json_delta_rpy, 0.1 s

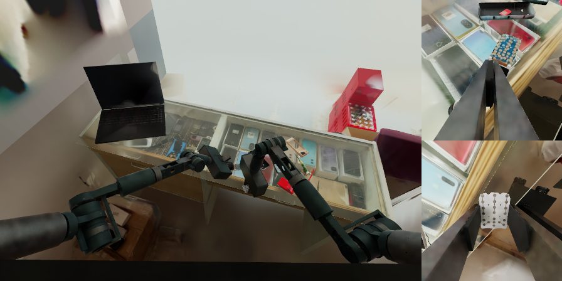R 504 -149 12, 1 0 -100, -95 -30 -1, 34. L 612 -71 23, 32 -62 -71, -89 -46 0, 0. Base. Camera 108 2 832, 63 2 -78, 1 -100 -1

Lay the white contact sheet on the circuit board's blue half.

{"right": {"position": {"x": -0.4, "y": -0.5, "z": 5.1}, "grip": 0.40}, "left": {"position": {"x": 0.0, "y": -0.1, "z": 0.5}}}
